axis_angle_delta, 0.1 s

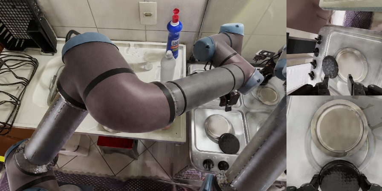R 672 -515 9, 8 2 -100, -24 97 0, 78. L 432 -271 137, -55 -16 -82, 79 23 -57, 38. Camera 77 -1 835, 47 10 -88, 11 -99 -5

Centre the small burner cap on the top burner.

right position: -2.6 -0.7 1.8; gripper: 3.9
left position: 0.0 0.0 0.0; gripper: 3.8
